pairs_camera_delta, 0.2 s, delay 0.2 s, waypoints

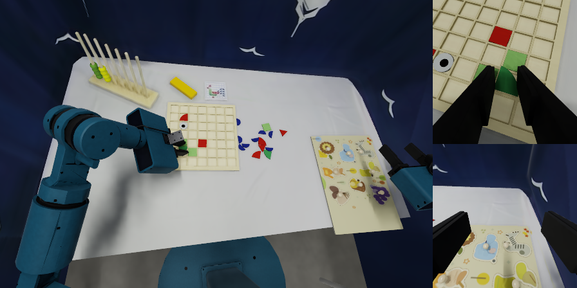R 481 16 550, -14 -73 67, 99 -5 16, 72. L -98 12 582, 44 14 89, 33 89 -31, 22. Camera 583, 12 -37 -92

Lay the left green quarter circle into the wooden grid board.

R: position x=-1 y=+0 z=+0 rotation rx=+0.0 ry=+0.0 rz=+0.1 | L: position x=-3 y=+3 z=+6 rotation rx=-0.1 ry=+0.0 rz=+0.1 grip=-4
